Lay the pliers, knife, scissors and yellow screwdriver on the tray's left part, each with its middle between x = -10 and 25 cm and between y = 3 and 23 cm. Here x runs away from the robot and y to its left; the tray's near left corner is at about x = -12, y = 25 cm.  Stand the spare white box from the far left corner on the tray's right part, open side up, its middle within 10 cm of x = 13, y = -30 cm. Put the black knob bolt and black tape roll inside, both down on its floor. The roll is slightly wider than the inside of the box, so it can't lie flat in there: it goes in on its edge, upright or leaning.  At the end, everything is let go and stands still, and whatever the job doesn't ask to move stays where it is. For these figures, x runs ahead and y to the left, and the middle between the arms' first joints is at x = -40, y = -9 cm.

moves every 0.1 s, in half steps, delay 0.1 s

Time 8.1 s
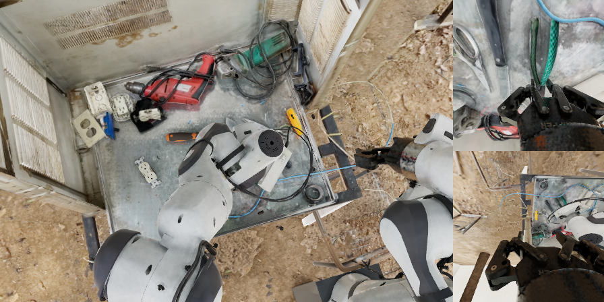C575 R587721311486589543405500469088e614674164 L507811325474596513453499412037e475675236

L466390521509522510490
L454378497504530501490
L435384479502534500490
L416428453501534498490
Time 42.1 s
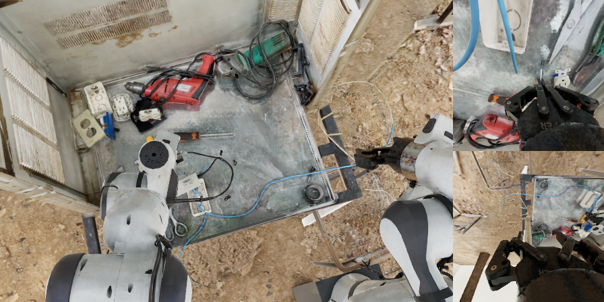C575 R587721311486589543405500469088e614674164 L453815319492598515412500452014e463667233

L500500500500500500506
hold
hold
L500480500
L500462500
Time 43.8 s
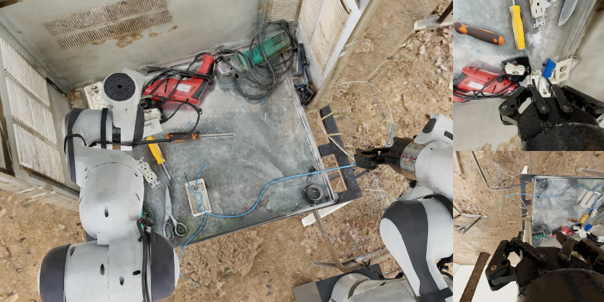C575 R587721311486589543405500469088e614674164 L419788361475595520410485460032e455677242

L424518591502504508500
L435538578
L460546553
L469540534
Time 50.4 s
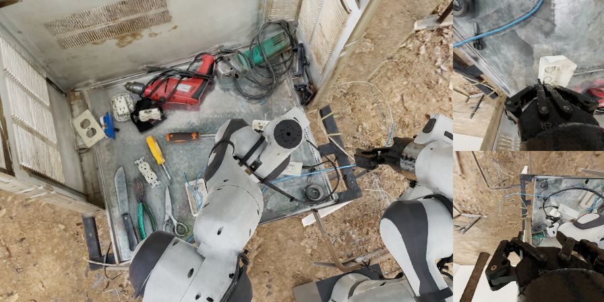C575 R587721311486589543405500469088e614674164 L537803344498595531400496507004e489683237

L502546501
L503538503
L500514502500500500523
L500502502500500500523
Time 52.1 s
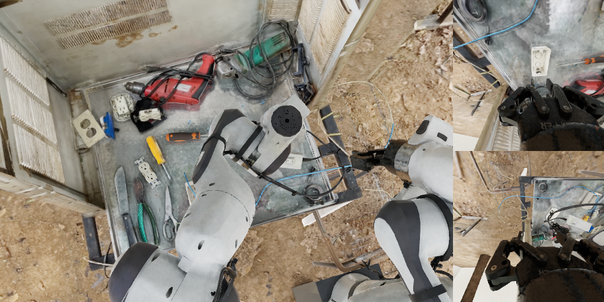C575 R586727311487590541404500471087e613672166 L532782342499596529400497506038e482671230

R473618507487514497484 L396460448494500500515
R471622509487514497493 L391476445496502499508
R469626510485514498485 L391490443495502497515
R469624510485514498492 L389490445495502497508
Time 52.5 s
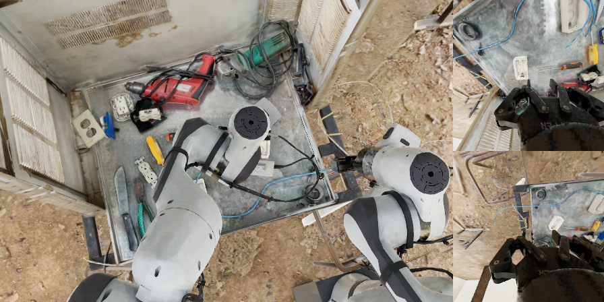C575 R581751311493594532402499480070e609663177 L511774332499597525400497506055e470659219

R469624510485514498484 L389488445495500497515
R469624510485514498489 L391488445495500497508
R473626509487514497485 L389490445495502497514
R476626510487512497490 L389488445495502497508
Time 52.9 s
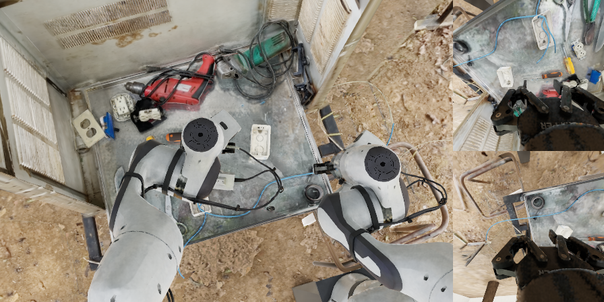C575 R575777312497598521400499491055e601650204 L487772321500598521400499506071e461653208

R484618508493506498492 L399488449496500499516
R490610509 L407490451496500499509
R497582505 L434494465498502499507
R499560502 L451496475
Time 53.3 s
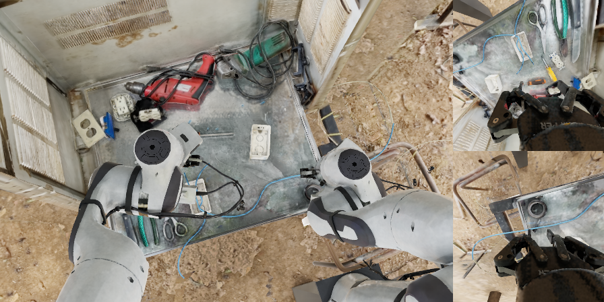C575 R571803312498599517400499494046e594649236 L465769311501598518400500506088e454649197

R501524506 L481498488
R499510504e509506520 L495498497
hold
hold
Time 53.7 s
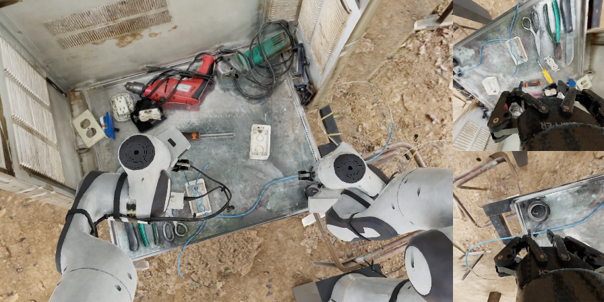C575 R572806313499599517400500494046e596650246 L462769309501598518400500506088e453648195

hold
hold
R498510492500502500486
R499522486500500500486
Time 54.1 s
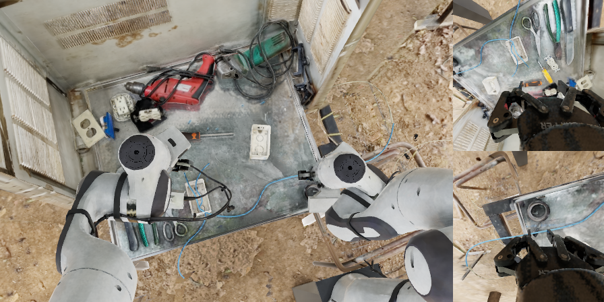C575 R572806313499599517400500495045e596651247 L462769310501598518400500507088e453648195

R500532490500500500489
R502532500
R498528507
R497524505500502500500
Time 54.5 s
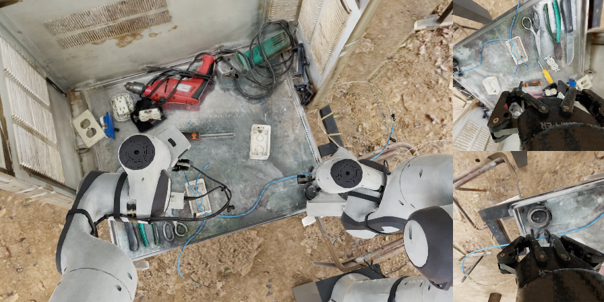C575 R571813311499599517400500495033e598654255 L462769310501598518400500507088e453648195

R499512511500514500500
R497504513500524500500
R496498517502530500500
R494500518500534500500
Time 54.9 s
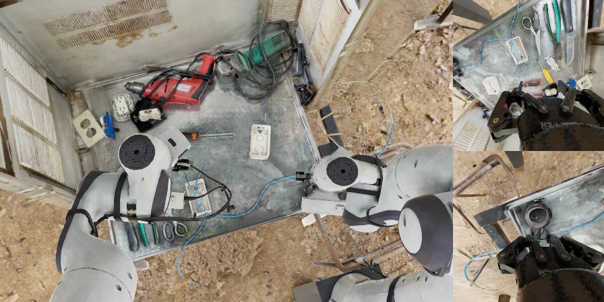C575 R571814313501599517401500511033e597655259 L462769310501598518400500507088e453648195

R498500515500528500500
R497500511500520498500
R499500504500510498500
hold
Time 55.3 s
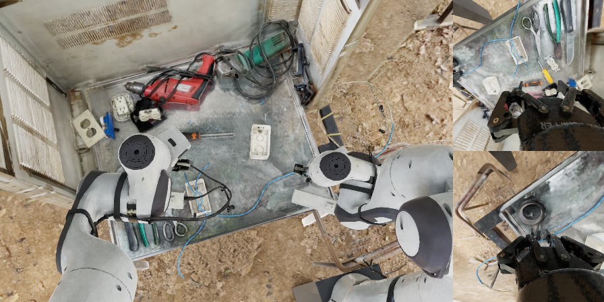C575 R571814316505598517404500526033e596655259 L462769310501598518400500507088e453648195

hold
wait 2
R500504500
R500506500
R500508500
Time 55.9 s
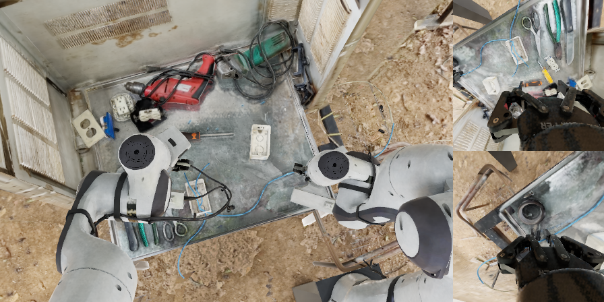C575 R571815315505599516403501526033e596656259 L462769310501598518400500507088e453648195

R499508502
R499506502
R499506502
R499506502
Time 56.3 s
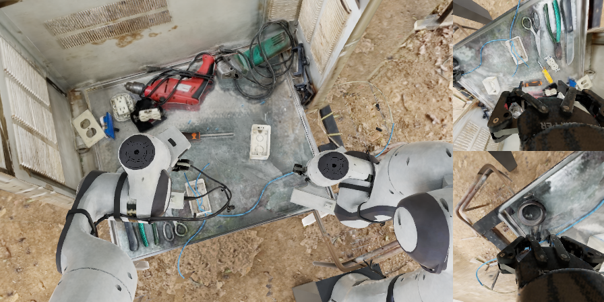C575 R571816316505599516403501526033e596656261 L462769310501598518400500507088e453648195

R498508500
R498508500
R498510500
R500500500
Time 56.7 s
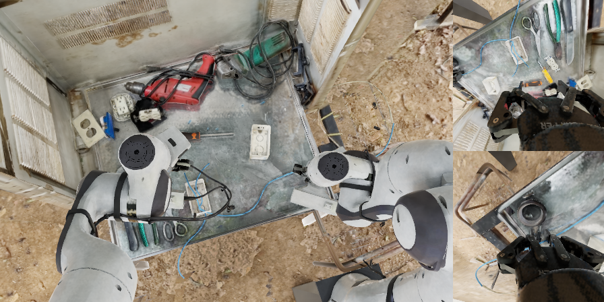C575 R571816316505598517403500526033e596657261 L462769310501598518400500507088e453648195

hold
hold
hold
R500498498
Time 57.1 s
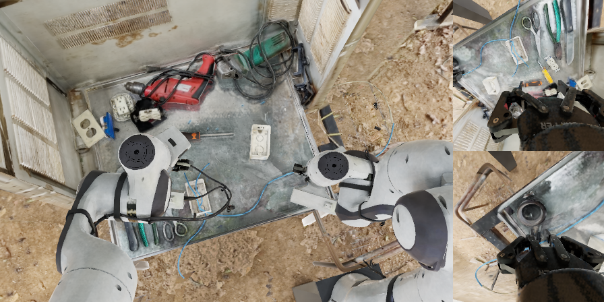C575 R571816316505599516403500526033e596657261 L462769310501598518400500507088e453648195

R499496496
R500496498502500501468
R500496500502500501468
R500500500500500500470
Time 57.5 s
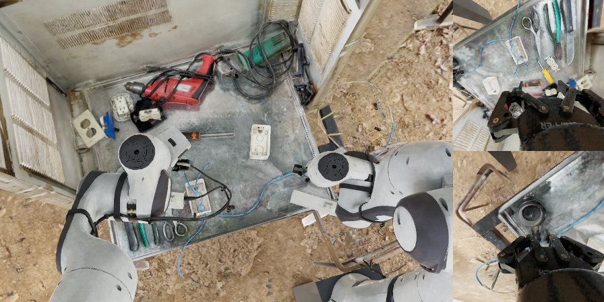C575 R571816315504598517403500526021e596656261 L462769310501598518400500507088e453648195

R499500502500500500479
R498500500500500500488
R499500502500500500493
R499500502500500500493
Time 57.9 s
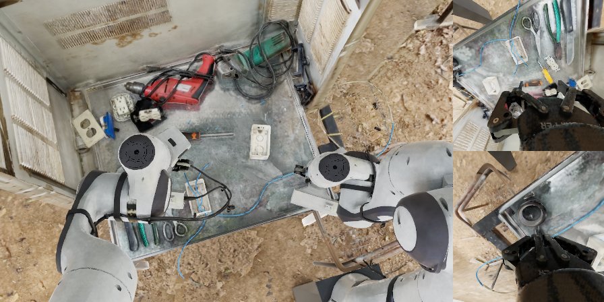C575 R571816315504598517403500526008e596656261 L462769310501598518400500507088e453648195

R498500500500500500493
hold
hold
hold
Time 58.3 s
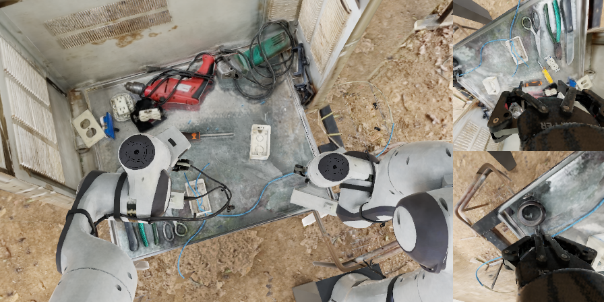C575 R571816315504598517403500526008e595656260 L462769310501598518400500507088e453648195

R485498489
R468496479
R451494467
R450494463
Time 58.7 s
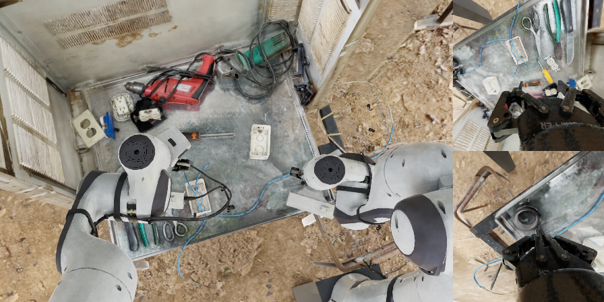C575 R565815312504599517403500526008e594655258 L462769310501598518400500507088e453648195

R462466470
R475436482
R481402507501492506493
R474394521501486512493
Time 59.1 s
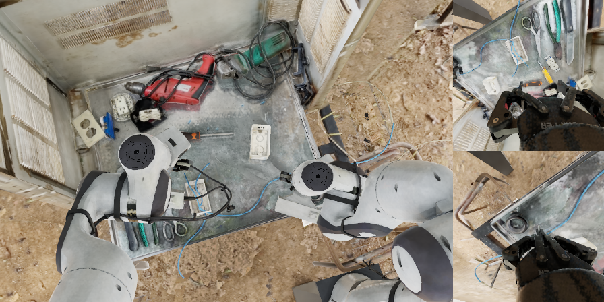C575 R558805308503598518403499525008e592651247 L462769310501598518400500507088e453648195

R446424565500484518493e493490448
R419444597501482522493e486504510
R399470614501480522493
R403496615500484518493
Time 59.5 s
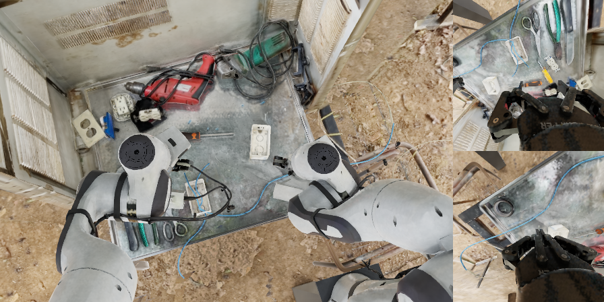C575 R544794324489597519402486514008e589650243 L462769310501598518400500507088e453648195

R423512598501488514493
R431506585501488514493
R455520550500492508493
R478538528
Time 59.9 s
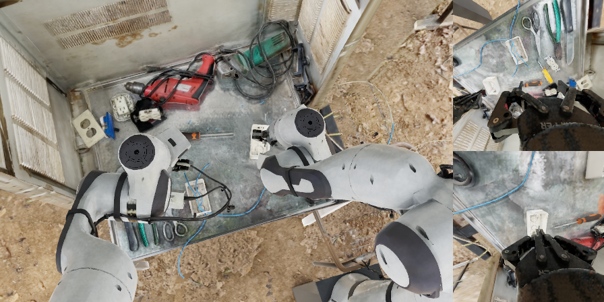C575 R530797341479596519403478506008e585656258 L462769310501598518400500507088e453648195

R497528505
R497506503
R500492502
R502496500
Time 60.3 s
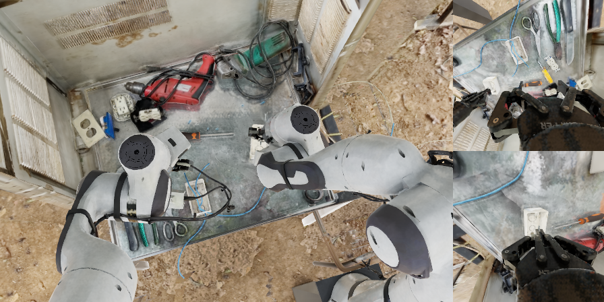C575 R530801342479596519403478506008e584659263 L462769310501598518400500507088e453648195

hold
hold
R498516500
R494532501500502502493
R491546506
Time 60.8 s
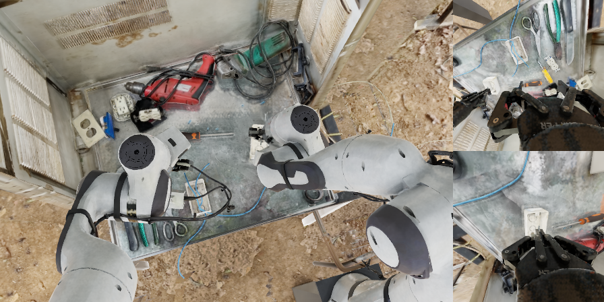C575 R530802341479596518403478506008e584659263 L462769310501598518400500507088e453648195

R488544511
R490536511
R488534509
R493522506500500500514
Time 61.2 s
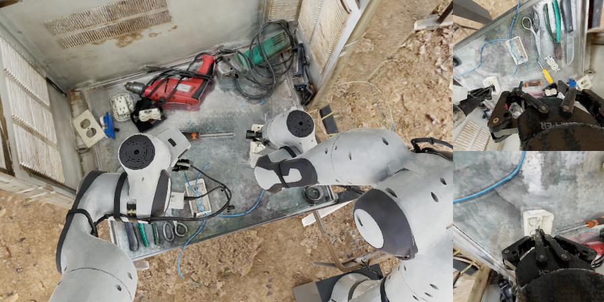C575 R528811343479596519403477507008e581664270 L462769310501598518400500507088e453648195

R497508505500500500507
R501496504502500500507
hold
hold
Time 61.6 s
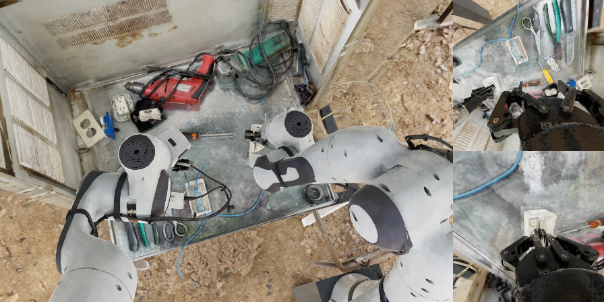C575 R528812343479596519403477507015e580666271 L462769310501598518400500507088e453648195

hold
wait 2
R503482497
R508462492
R508438490493492496500
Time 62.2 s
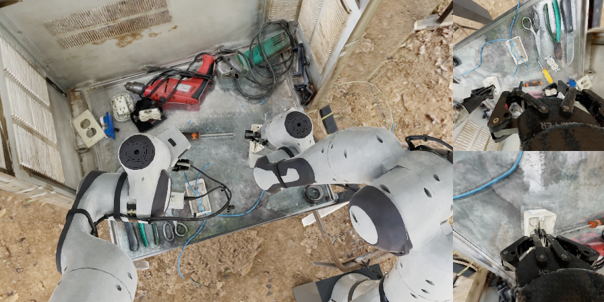C575 R528811343479596520403477507015e581665270 L462769310501598518400500507088e453648195

R506428490485486491500
R511430485477474483505
R519438470472464478505
R537466450469462477514
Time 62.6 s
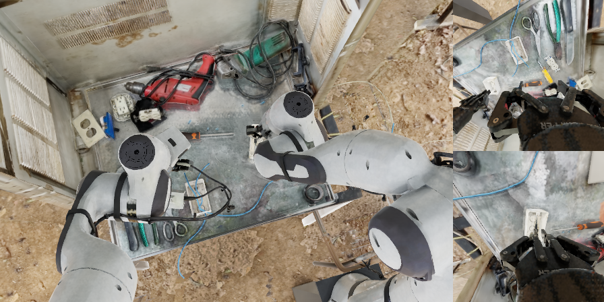C575 R530797340486599506401486495018e585658261 L462769310501598518400500507088e453648195

R548486443469462477511
R554504435472462478519
R550500438472462478511
R550496438472464478521
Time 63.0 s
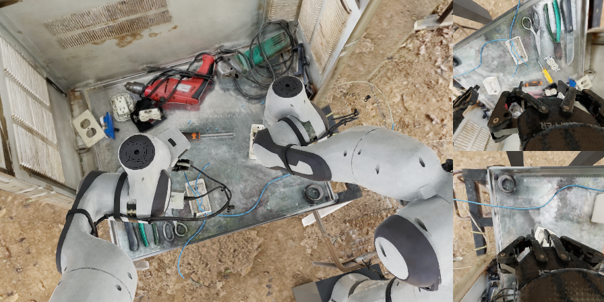C575 R541795326507598481406500465039e586656258 L462769310501598518400500507088e453648195

R552496437471464476512
R550498438471462476521
R548500438469462477514
R552510446470462479519
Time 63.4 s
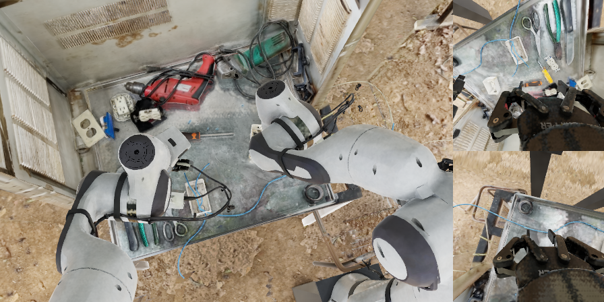C575 R553794313531589467420505440058e585657260 L462769310501598518400500507088e453648195

R555518449472462478513
R552530462474464480506
R547536472474468480500
R534532487480476486500
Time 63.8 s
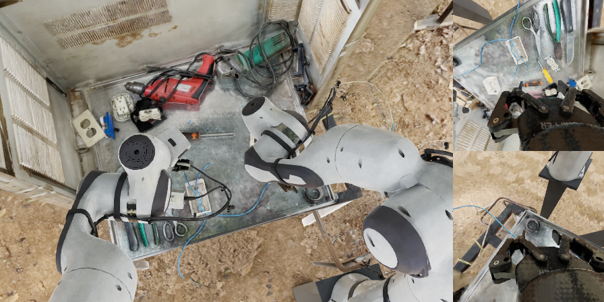C575 R564799304553575462439503421071e582661265 L462769310501598518400500507088e453648195

R524524496487484491500
R510506500495492495500
hold
hold
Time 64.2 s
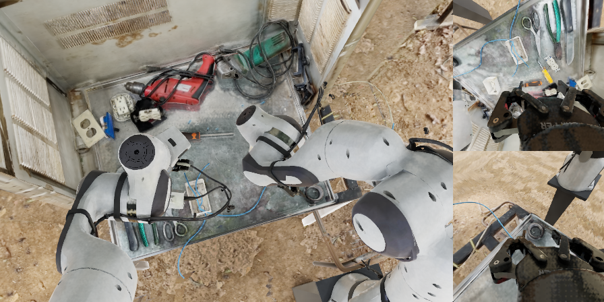C575 R567802303559571462445501417070e580664269 L462769310501598518400500507088e453648195

hold
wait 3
R507510494
R516520490
R524534488
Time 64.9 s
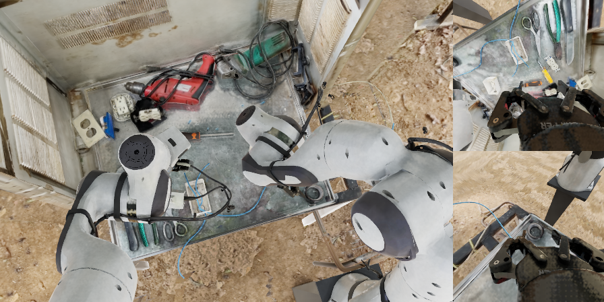C575 R568804302560570461445500417070e580665270 L462769310501598518400500507088e453648195

R528536489
R520538491
R513538495
R504534499
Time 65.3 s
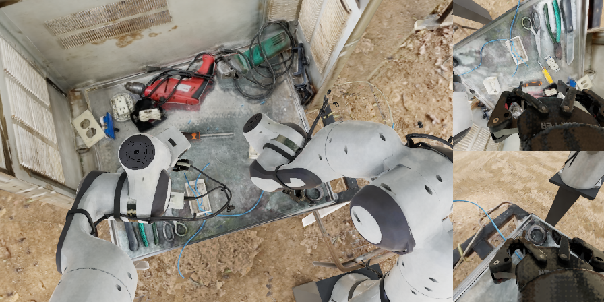C575 R572811300559570461445500417070e580667273 L462769310501598518400500507088e453648195

R502528501
R499514504
R500504502
R500500502500500502460
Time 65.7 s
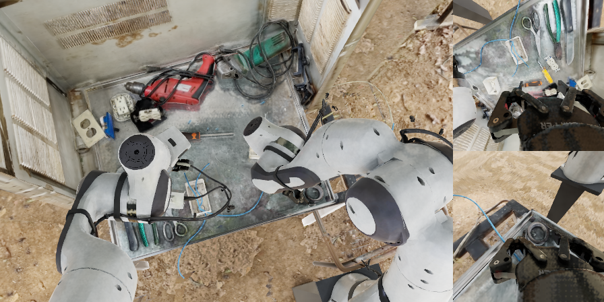C575 R572815300559570461445500417070e580669275 L462769310501598518400500507088e453648195

R502498501500500500460
R502498500500500500460
R500498500500500500460
R500500500500500500460
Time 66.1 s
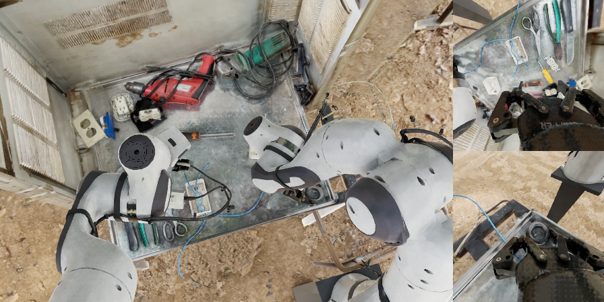C575 R572815300559570461445500417057e580669275 L462769310501598518400500507088e453648195

R500500500500500500460
R500488500500500500460
R500478500
R500452498
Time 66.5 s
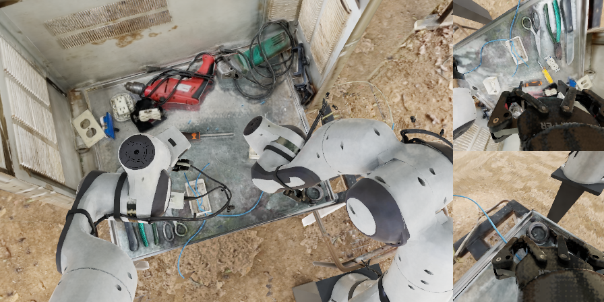C575 R572813301559570461445500417057e580667273 L462769310501598518400500507088e453648195

R500440498
R498432500506496517490
R497438503510490532490
R488438511516488546490
